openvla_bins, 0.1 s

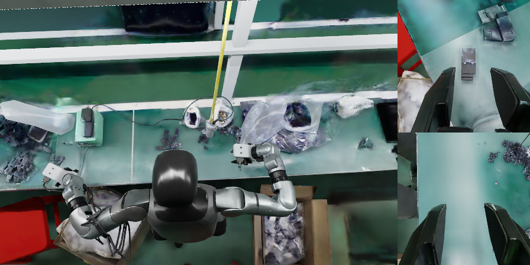R 140 97 1102, -67 20 72, 4 -95 30, 35. L -554 170 1117, -62 -8 78, 46 -85 27, 34. Camera 1170, 1 -30 -96

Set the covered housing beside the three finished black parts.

128 128 128 128 128 128 111 128 128 128 128 128 128 108
